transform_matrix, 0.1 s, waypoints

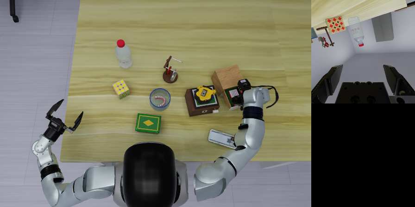R 342 -326 62, 32 9 -94, -29 96 -1, 41. L 254 313 125, 89 -46 0, 45 86 26, 79. Camera -32 7 975, 35 0 -94, 4 -100 2
right matrix: -0.903 -0.285 0.320 0.342 -0.271 0.958 0.089 -0.326 -0.332 -0.006 -0.943 0.062; gripper: 0.041
left matrix: 0.124 0.445 0.887 0.254 0.229 0.857 -0.462 0.313 -0.966 0.260 0.004 0.125; gripper: 0.079

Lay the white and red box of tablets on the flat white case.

right matrix: -0.901 -0.285 0.327 0.343 -0.269 0.958 0.094 -0.325 -0.340 -0.003 -0.940 0.056
left matrix: 0.116 0.456 0.882 0.255 0.228 0.852 -0.471 0.313 -0.967 0.256 -0.005 0.125; gripper: 0.080
